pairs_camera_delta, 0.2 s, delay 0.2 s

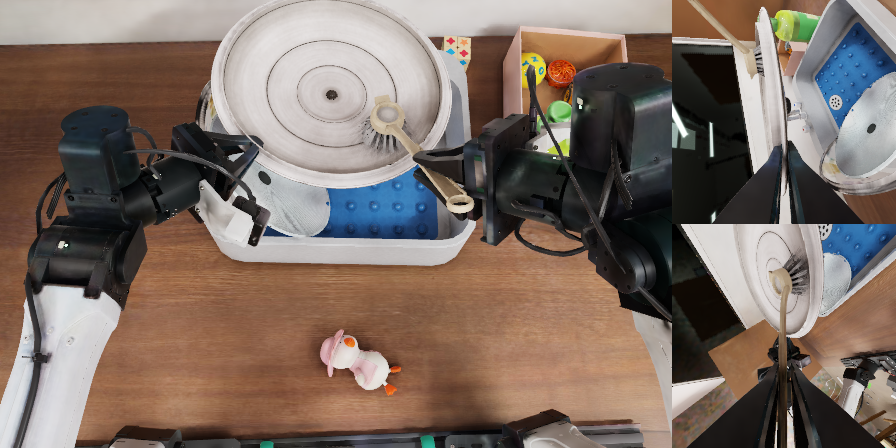R 87 -57 539, -73 -23 64, 14 87 47, 14. L -98 -89 648, 69 -45 57, -29 55 78, 6. Camera 894, 1 -36 -93

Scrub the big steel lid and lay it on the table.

R: position x=+7 y=-100 z=+76 rotation rx=+3.7 ry=+1.8 rz=+3.0 grip=-14 | L: position x=-1 y=+0 z=+1 rotation rx=-1.1 ry=+0.0 rz=-1.2 grip=-6
